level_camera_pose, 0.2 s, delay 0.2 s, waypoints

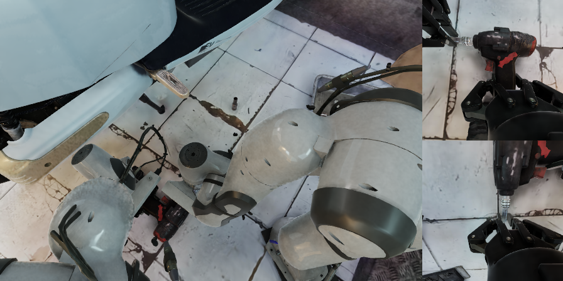R -44 920 219, -1 100 1, -80 -1 60, 26. L -211 926 154, 35 91 -23, -53 -1 -85, 57. Camera 963, 0 92 40, 100 0 0
R489730305499600501420499560026 L447731289535591477447499415057

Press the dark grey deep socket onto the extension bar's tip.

R489725306500600501420500560044 L447731288536591477447499415016
